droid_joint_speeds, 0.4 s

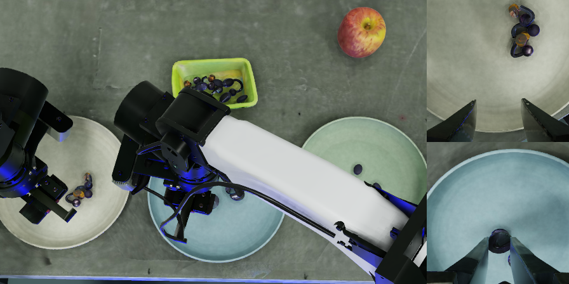R joints 55 120 101 -69 1 -24, 242 27 70, 0 0 -100, 98 -20 0, 16. L joints -15 82 57 -63 -1 20, 227 244 76, -2 0 -100, -58 -81 1, 34. Camera 26 6 866, 34 0 -94, 3 -100 1

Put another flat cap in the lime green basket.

[0.00, 0.00, 0.07, -0.07, 0.00, 0.00, 0.89, 0.00, 0.00, 0.00, 0.00, 0.00, 0.00, 0.61]
